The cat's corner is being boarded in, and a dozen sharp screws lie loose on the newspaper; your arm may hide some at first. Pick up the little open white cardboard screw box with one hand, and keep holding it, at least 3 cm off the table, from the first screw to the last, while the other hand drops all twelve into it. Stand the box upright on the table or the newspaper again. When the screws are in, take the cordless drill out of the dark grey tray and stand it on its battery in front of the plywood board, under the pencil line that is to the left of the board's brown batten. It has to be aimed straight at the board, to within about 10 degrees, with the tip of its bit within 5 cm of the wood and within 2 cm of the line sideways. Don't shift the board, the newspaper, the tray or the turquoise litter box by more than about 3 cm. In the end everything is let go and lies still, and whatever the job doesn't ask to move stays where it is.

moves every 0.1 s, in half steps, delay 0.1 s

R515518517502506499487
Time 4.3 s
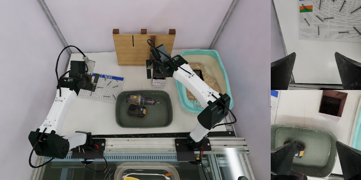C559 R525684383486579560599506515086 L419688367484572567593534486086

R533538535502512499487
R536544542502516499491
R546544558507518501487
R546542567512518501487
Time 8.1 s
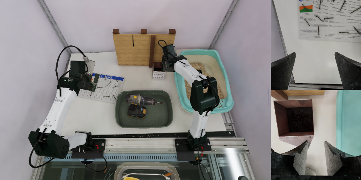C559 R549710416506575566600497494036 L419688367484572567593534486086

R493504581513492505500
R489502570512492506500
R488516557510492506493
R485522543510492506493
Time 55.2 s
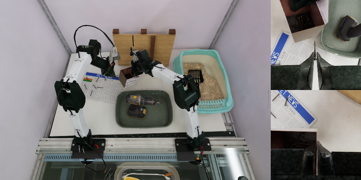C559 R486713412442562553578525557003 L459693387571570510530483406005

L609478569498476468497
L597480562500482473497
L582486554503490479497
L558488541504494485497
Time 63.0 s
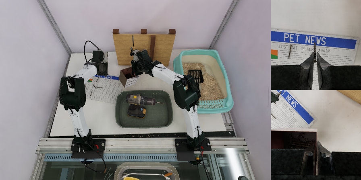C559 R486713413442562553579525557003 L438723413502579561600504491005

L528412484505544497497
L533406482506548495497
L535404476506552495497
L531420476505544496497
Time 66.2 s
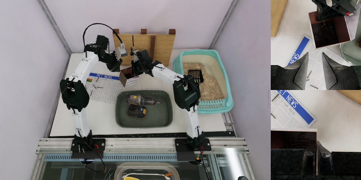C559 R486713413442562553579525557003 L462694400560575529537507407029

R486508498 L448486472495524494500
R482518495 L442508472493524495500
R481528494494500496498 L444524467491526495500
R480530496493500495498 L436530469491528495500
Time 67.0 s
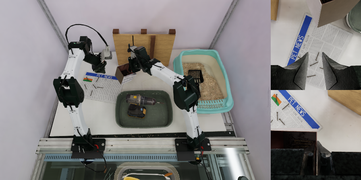C559 R480705414439557556577524559003 L439697400560577520522508403029

R488566493487502491498 L475550472491522491500
R488564493487502491498 L474564470489520492500
R486564494487502491498 L480572472491522491500
R482562495487502491498 L479586470489522492500
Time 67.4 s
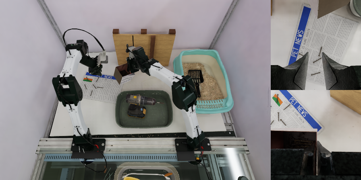C559 R478705414439557555577525559003 L431705400560579515512509401029

R487562495487504491498 L486572476491518491500
R486564494487504491498 L481572480494518492500
R488566493486502489498 L481572483497518495500
R487564495488502488498 L478580482496520495500
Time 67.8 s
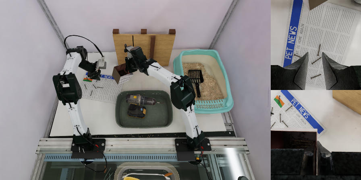C559 R475705414439557555577525559003 L427715399561579509505507400029

R488564494488502490498 L481572480494516496500
R490566494488504490498 L484568481494516496500
R492566493488504490498 L490558478494514496500
R493566495488504490498 L494552478496514495500
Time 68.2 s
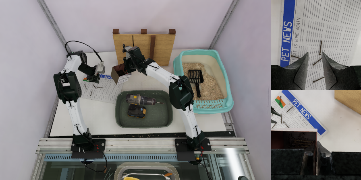C559 R473705414439557555577525559003 L423725400561579505498507400029

R494564496488502490498 L495550476494510496500
R495562498488502490498 L497544475491510495500
R496560497488502490498 L499538476491508495500
R496562497488502490498 L499534476491506495500
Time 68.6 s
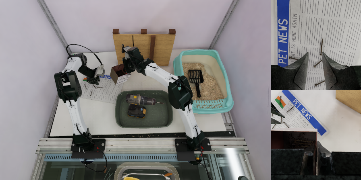C559 R472705414439557555577525559003 L421730400560580503494508400029

R497562495488502490498 L500530478491506495500
R497564493488502490498 L501526475491504495500
R497564493487502491498 L502530472490504494500
R497564495487502491498 L502526472490504494500
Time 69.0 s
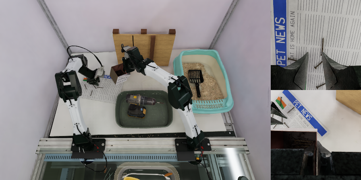C559 R471705414439557555577525559003 L421733400560580502492509401029

R498564496488502490498 L504520471490504494500
R500564496488502490498 L504516471488502494500
R501564493488502490498 L506514471488502494500
R501560493488502490498 L508512471488502494500
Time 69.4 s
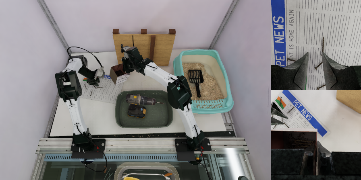C559 R471707414440558555577525559003 L420734400560580502491509401029

R504544494492502493498 L508512471488502494500
R505520496496502495498 L507510472488500494500
L507506477490500494500
R501488502 L506500484493500495500
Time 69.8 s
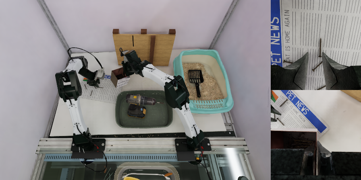C559 R471714413443563552579524557003 L420736398560580499490506401029

R501490502 L505496491496500495500
R500490500 L507496497
R500490500 L507496501
R500490500 L506496504
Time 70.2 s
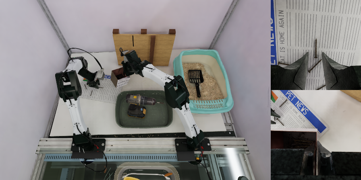C559 R471714413443563552579524557003 L420736396561579497490503401029

R500490500 L504496505
R500490500 L503496505
R500490500 L502498504
R500490500 L500498504
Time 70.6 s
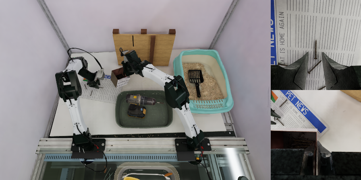C559 R471714413443563552579524557003 L421736396562579497491503400029

R500490500 L500498504
R500492500 L500498504
R500490500 L500498504
R500492500 L497498504
R500492500 L497498504
R500492500 L498498505
R500492500 L500498504
R500492500
R500492500
R500494500
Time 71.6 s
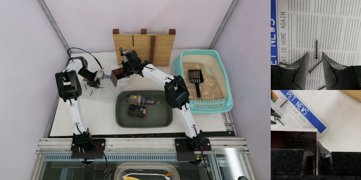C559 R471714413443563553579524557003 L421736397562579497491504401029

hold
hold
hold
hold
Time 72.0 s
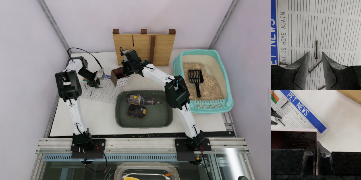C559 R471713413442562553579524557003 L421736397562579497491504401029

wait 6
L501508497
L505514496500502500500
L505520496
L503526492
L503530488
L503532488
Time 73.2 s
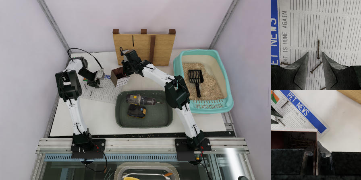C559 R471713413442562553579524557003 L421737398562579499491506401029

L501530488497502499472
L502530490497502499472
L501528493498502501483
L501526493
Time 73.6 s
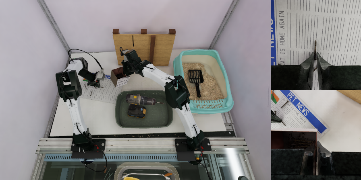C559 R471713413442562553579524557003 L421738397562578498491504401005

L502482495499494498500
L505436496500486496500
L511394495500480496496
L519352498501474493496
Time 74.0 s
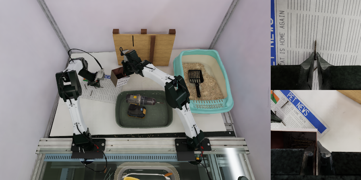C559 R471713413442562553579524557003 L421737397562578498493503400005

L524320499505470491496
L521358497503476492496
L524366486497476490496
L533374482493476490496
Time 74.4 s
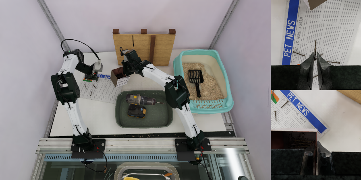C559 R471713413442562553579524557003 L422715399563577510506508401005

L543360484493472490496
L574354487497472488496
L599356485498470487496
L613398485497472488496
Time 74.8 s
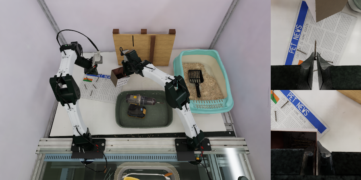C559 R471713413442562553579524557003 L427701399563576516517507402005

L615436489497474488496
L605466500499474489496
L597486507500472491496
L594490515505472493496
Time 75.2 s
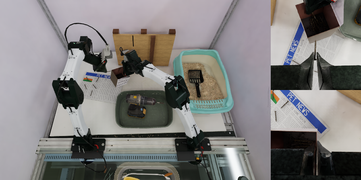C559 R471713413442562553579524557003 L445693396565574519526502403005

L594488519508472494496
L575486521512478497496
L544480523513482498496
L515480522513486500496
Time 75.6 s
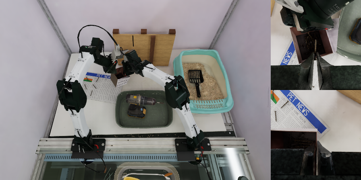C559 R471713413442562553579524557003 L461695395565572522534498406005

L497480517512488501496
L494482512512492501496
L495482509512494501496
L495480507512494503496
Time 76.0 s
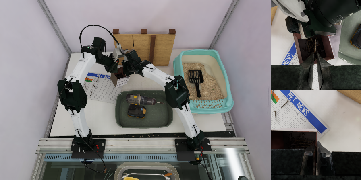C559 R471713413442562553579524557003 L461695396565572525537499407005

L495480507510496502497
L496484506507498501496
L500494504
hold
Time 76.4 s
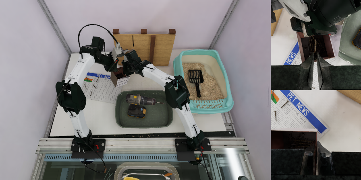C559 R471713413442562553579524557003 L460693397564571529539503408005

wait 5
L504502503510512493497
L508504503521522488497
L510504502529532482497
L513500498535540476497
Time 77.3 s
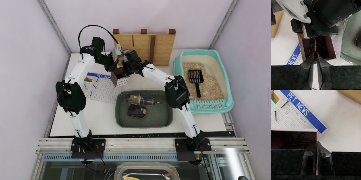C559 R471713413442562553579524557003 L461694398566570529535506407005

L512488503532532478497
L515482504527522482497
L516482501519516489525
L513486496512512492525
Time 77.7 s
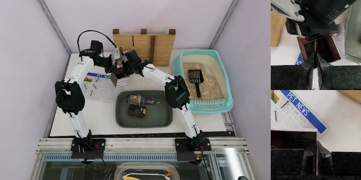C559 R471713413442562553579524557003 L462697400573562528525514404007

L479484503505498496521
L449482509497484499500
L437482513494478501500
L419478517491470504500
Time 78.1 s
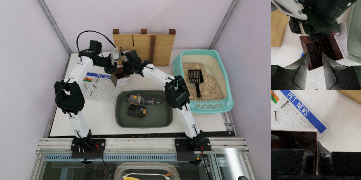C559 R471713413442562553579524557003 L459697401573561530527515405029

L414476520487466506500
L423480515486468507500
L418498515482466509500
L413522513478462509500
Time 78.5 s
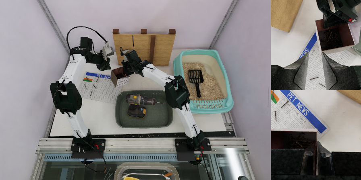C559 R471713413442562553579524557003 L446691405565564541543514411029

L421536512476466510500
L422558513474462510500
L427568515476462510500
L437566513479464508500
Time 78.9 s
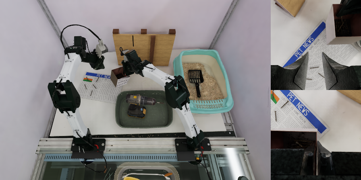C559 R471713413442562553579524557003 L437694407556570545556509417029

L442580513480464510500
L444596512478460510500
L452596512480464510500
L452602512480462510500
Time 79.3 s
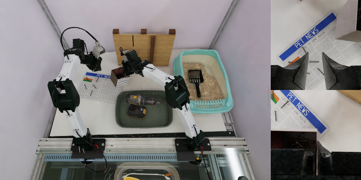C559 R471713413442562553579524557003 L430702408545576548568506427029

L450602516483460511500
L453594514485462510500
L453598514485460510500
L455596513485460510500
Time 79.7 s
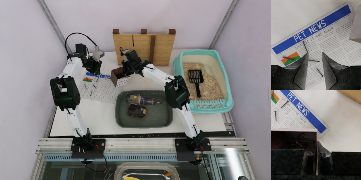C559 R471713413442562553579524557003 L425715409532582548580503440029

L456590510486462511500
L463572507488470508500
L470562503490474507500
L476556501492476506500
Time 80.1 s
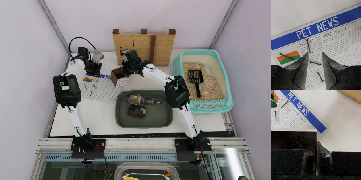C559 R471713413442562553579524557003 L422724410522585547587504452029

L479558497492478506500
L479558494489480505500
L484554494489484505500
L487548495491486504500
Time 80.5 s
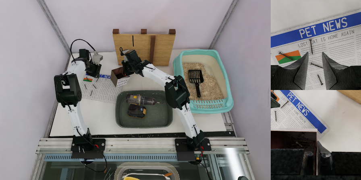C559 R471713413442562553579524557003 L420728411517587547591505459029

L487544495493488503500
L487540495493488503500
L488542493493488503500
L491542491493490503500
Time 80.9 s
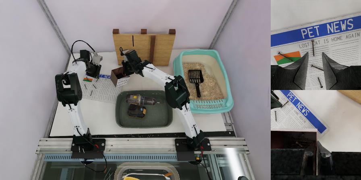C559 R471713413442562553579524557003 L419731411513588546593505463029

L491536491493492503500
L490530489495494503500
L493528490495496503500
L495526489495496503500
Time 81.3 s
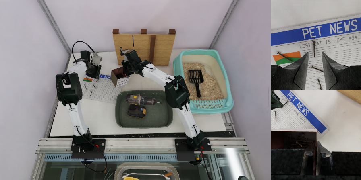C559 R471713413442562553579524557003 L419733412512588546594505466029

L495526489495498503500
L495524489
L497518493
L498508496
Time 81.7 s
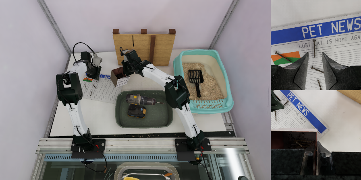C559 R471713413442562553579524557003 L418735410511589544594505466029

hold
L498496501
hold
hold
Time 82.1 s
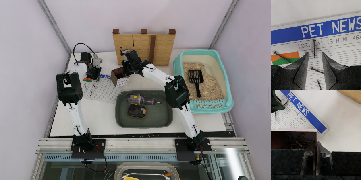C559 R471713413442562553579524557003 L418736410510589544594506466029

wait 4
L500504504
L497512508
L497516508
L500522509
L502524508
L501524506
L500526504500502500472
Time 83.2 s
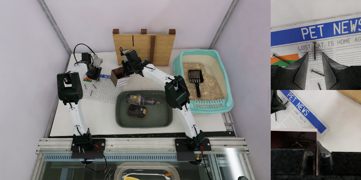C559 R471713413442562553579524557003 L418738411510589545594506467029

L501532502499502498472
L500530500497502499483
L498528496
L498480496504512500500
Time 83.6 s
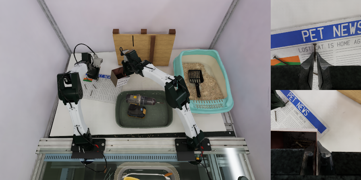C559 R471713413442562553579524557003 L418738412511588546594506466005

L498432496511522499500
L496386497519532498497
L496342500524536495497
L498356505524530495497
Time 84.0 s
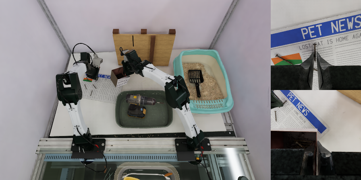C559 R471713413442562553579524557003 L417731410515587547591506458005

L502344513529532495497
L505348506526536494497
L518338496525540492497
L525320492528542493497
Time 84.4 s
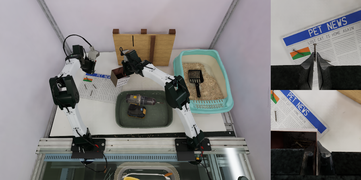C559 R471713413442562553579524557003 L415715413522582554586510450005

L527358487523534493497
L550388476520532495497
L568422467517530494497
L585434463515530495497
